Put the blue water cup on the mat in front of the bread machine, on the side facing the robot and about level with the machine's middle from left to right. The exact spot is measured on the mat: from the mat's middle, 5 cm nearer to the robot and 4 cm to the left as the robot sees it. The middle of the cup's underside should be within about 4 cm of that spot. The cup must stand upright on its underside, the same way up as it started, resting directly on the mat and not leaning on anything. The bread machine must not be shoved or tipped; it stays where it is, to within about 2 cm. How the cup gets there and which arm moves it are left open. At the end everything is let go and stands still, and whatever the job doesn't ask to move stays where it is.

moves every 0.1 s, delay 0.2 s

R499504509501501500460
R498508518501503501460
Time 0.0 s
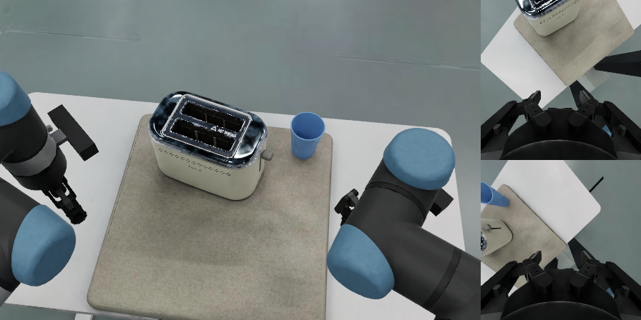C560 R554692320501600499562498421085 L429688340501600502565501424085

R496515538502504501460
R494522556502505502490
R492528574503506502463
R491532587503506502478
R490534595503506502491
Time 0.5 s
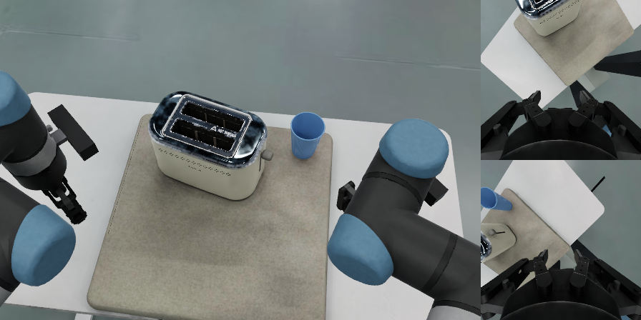C560 R553696330500600501559500419045 L429687340501600502565501424085

R489536600503506502491
R489537602503506502500
R489538603503506502500
R488539602503506502500
R488540602503506502500
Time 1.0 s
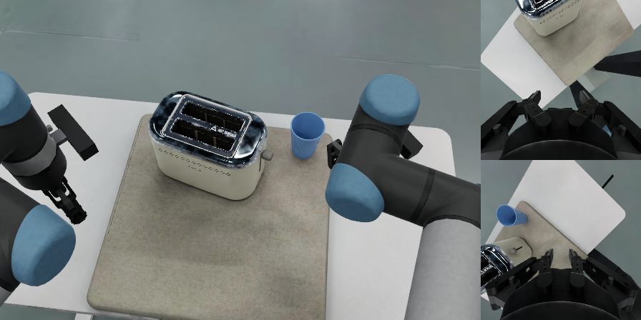C560 R551706359499600504553504416036 L429687340501600502565501424085

R488542599502506502500
R489544597502506503500
R490545585502506503500
R491545574503506503500
R492541554502504502500
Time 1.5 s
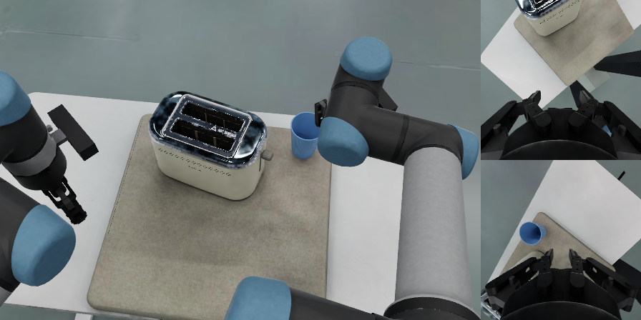C560 R548717389497600507548508413036 L429687340501600502565501424085

R494537538501503501500
R496527523
R497518512
R498511506
R498506502
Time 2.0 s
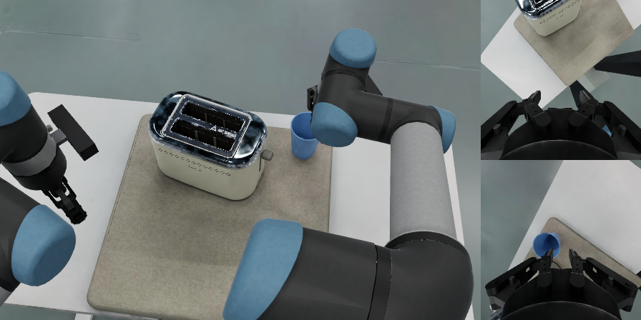C560 R547728402496600509545510411036 L429687340501600502565501424085

R499504501
R499503500
R499502500
hold
hold
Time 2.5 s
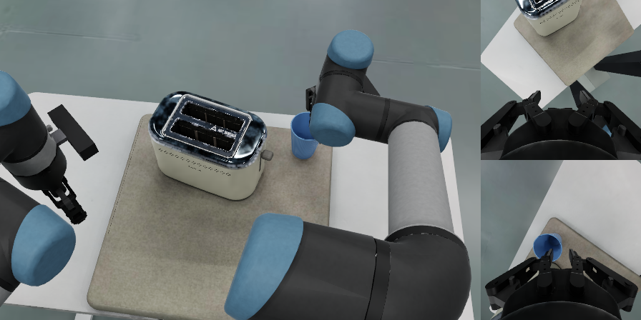C560 R546729403496600509544510411036 L429687340501600502565501424085

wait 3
R500508500
R499516501
R499526501
R498533501
R498535501
R498534501
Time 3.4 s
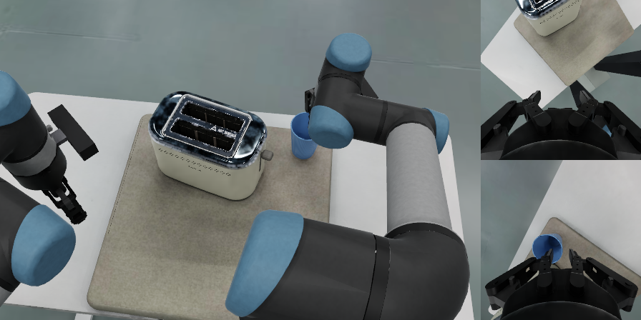C560 R546733404496600509544510411036 L429687340501600502565501424085

R498528500
R499523500
R499516499500500500464
R499511499500500500464
R499508498500500500464
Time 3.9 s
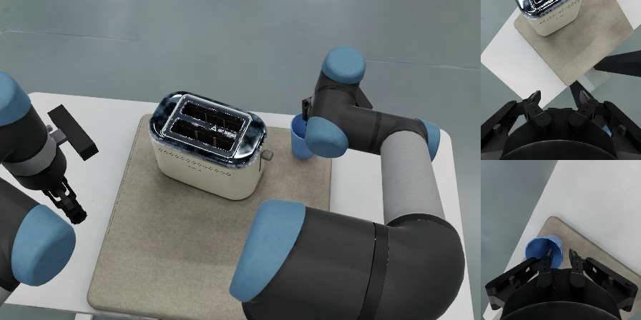C560 R546741404496599509544510411036 L429687340501600502565501424085

R499506498
R499505498500500500477
R499504498500500500492
R500502498500500500494
R500501499499500500494
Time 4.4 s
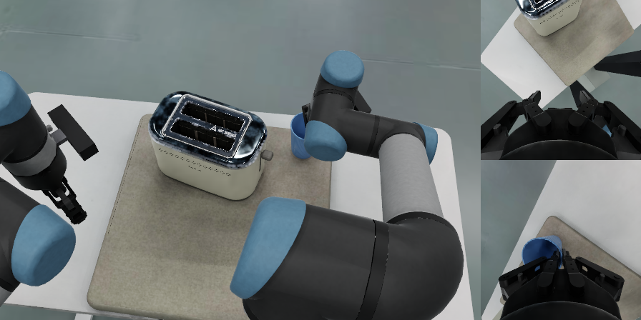C560 R546743404496599509544510411006 L429687340501600502565501424085

R500497499499500500494
R500494499
R499487499
R500480499
R500476500
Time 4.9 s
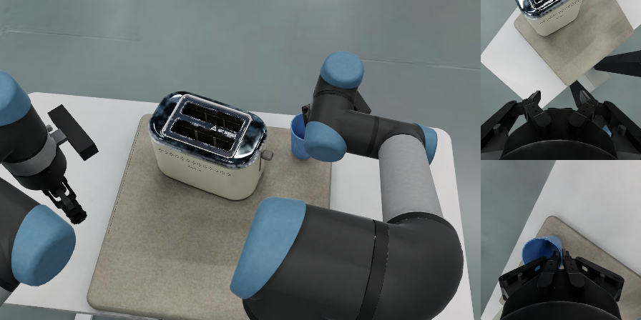C560 R546743404496599509544510411006 L429687340501600502565501424085

R500473501
R500477501
R500482502
R501487502
R501489502
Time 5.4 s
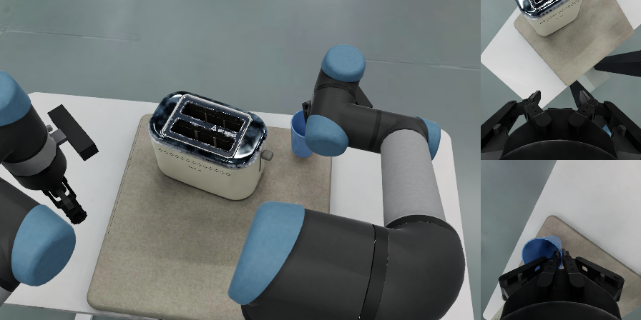C560 R545738403496600508544509411006 L429687340501600502565501424085

R501491502
R501491502
R501492502
R501494501
R500497501
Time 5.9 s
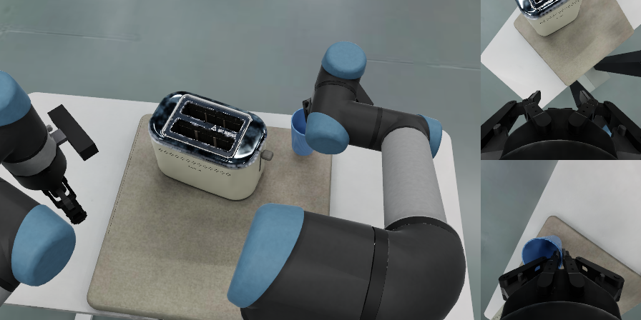C560 R545736404496600508544509411006 L429687340501600502565501424085

hold
hold
hold
hold
hold
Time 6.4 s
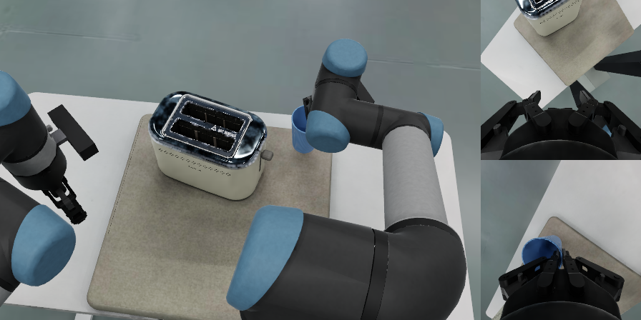C560 R545736404496600509544510411006 L429688340501600502565501424085

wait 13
R502498490
R503497480
R504494458
R504491440
R498488422
R491487410
R478488404
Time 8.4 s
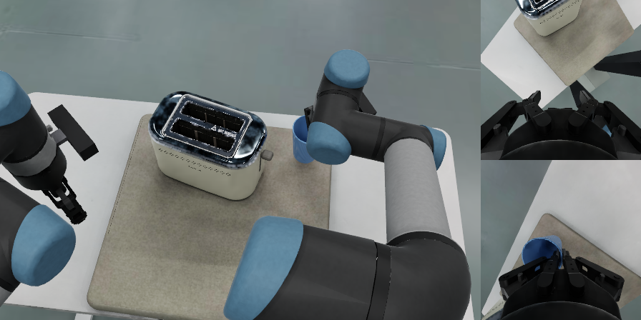C560 R546735393496600508544509411006 L429688340501600502565501424085

R466489403
R450492409
R437494416
R424497428
R414499439
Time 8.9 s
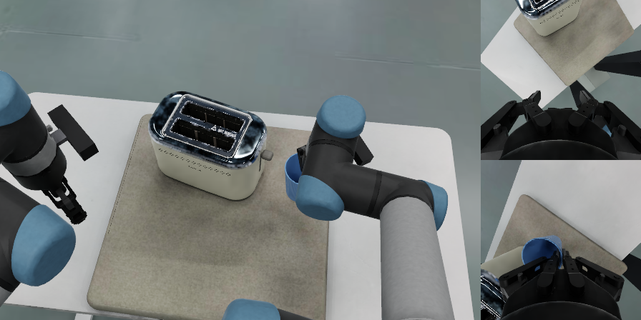C560 R536733365496600508544509411006 L429688340501600502565501424085

R407502454
R403505466
R406508480
R410510490
R421514498
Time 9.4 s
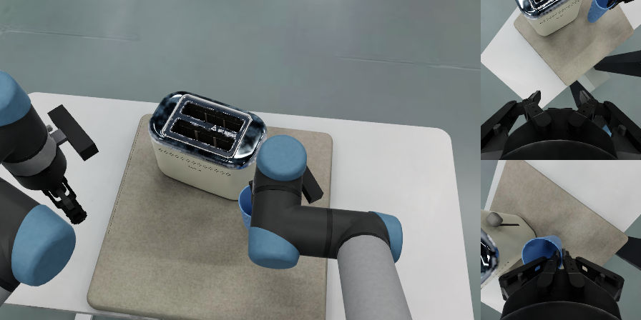C560 R509734350496600508544509411006 L429688340501600502565501424085

R430516504
R444518508
R455519509
R469518508
R480516507
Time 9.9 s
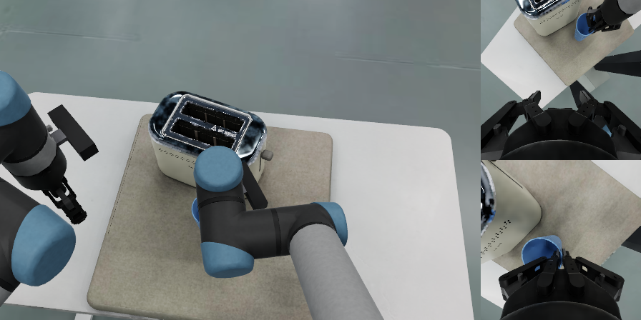C560 R488739349496600508544509411006 L429688340501600502565501424085

R488510506
R494506505
R497502504
R498501503
R498500502
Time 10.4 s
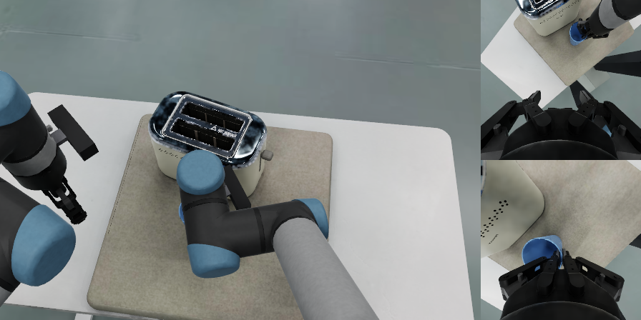C560 R483743351496600508544509411006 L429688340501600502565501424085

R498499502
R498499502
R498500502
R498499502501500501524
R498499502501500501524
R498498502500500501524
R499498501500500501524
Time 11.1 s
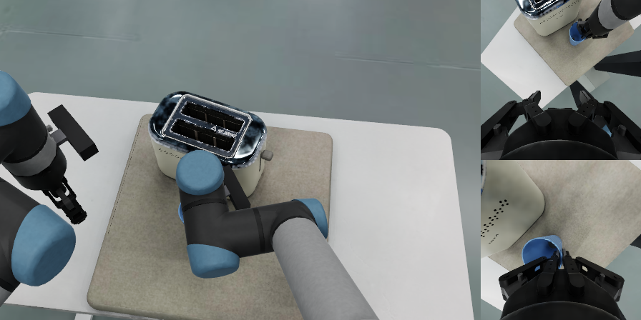C560 R483743351496600509544510411006 L429688340501600502565501424085

R500491500500500500515
R500484500
R501469499
R502456499
R502448498
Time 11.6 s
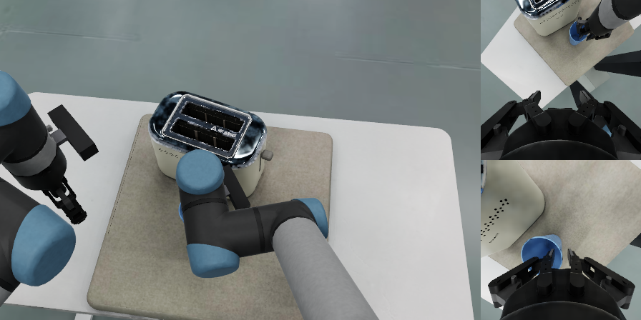C560 R483742350496600508544509411030 L429688340501600502565501424085

R502443498
R502448498
R502454498
R502466499
R502477500
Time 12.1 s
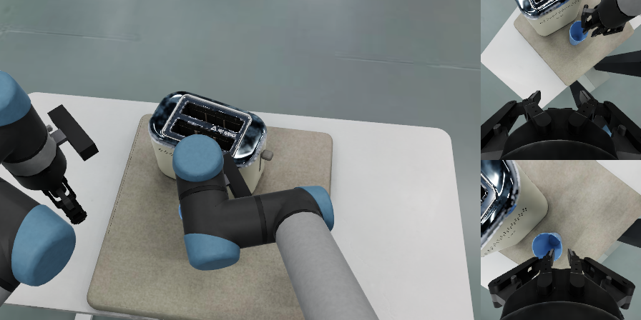C560 R483728349496600508544509411030 L429688340501600502565501424085

R501485501
R501490502
R501492502
R501494502
R501495502
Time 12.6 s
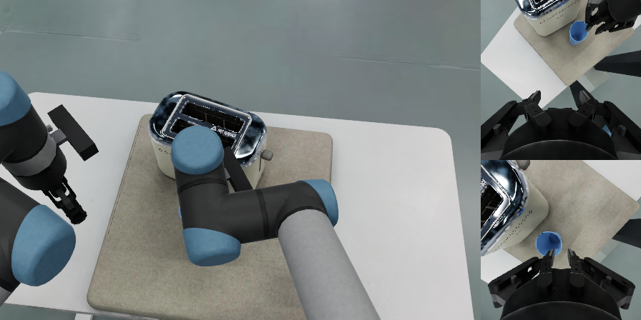C560 R484723349496600508544509411030 L429688340501600502565501424085

R500496502
R500498501
hold
hold
hold
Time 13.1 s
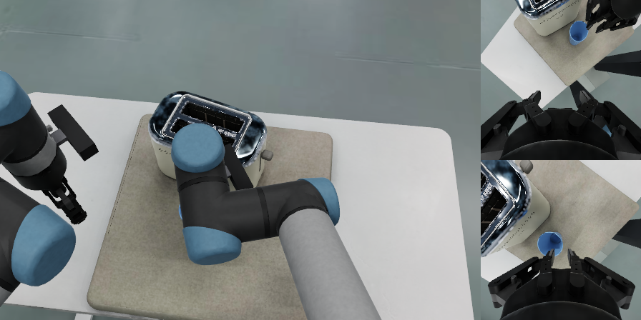C560 R484722349496600509544510411030 L429688340501600502565501424085

hold
hold
hold
hold
hold
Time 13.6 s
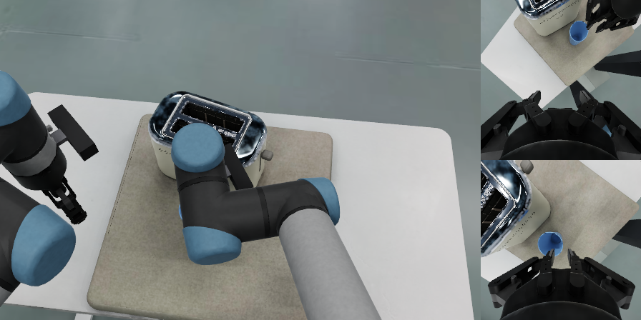C560 R484722349496600509544510411030 L429688340501600502565501424085

hold
hold
hold
hold
hold
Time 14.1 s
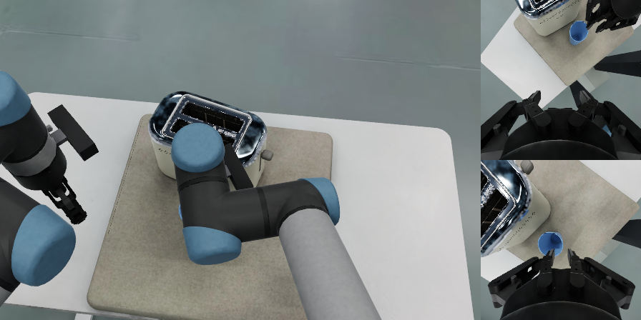C560 R484722349496599509544510411030 L429688340501600502565501424085

hold
hold
hold
hold
hold
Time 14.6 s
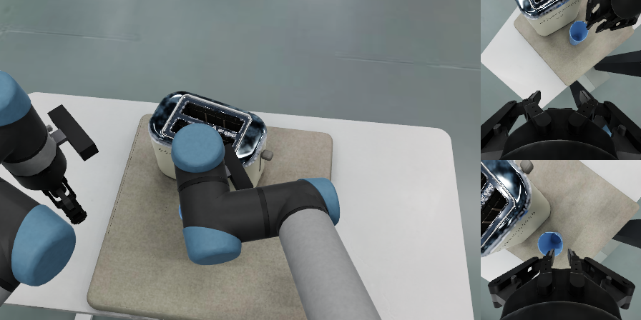C560 R484722349496600509544510411030 L429688340501600502565501424085

done
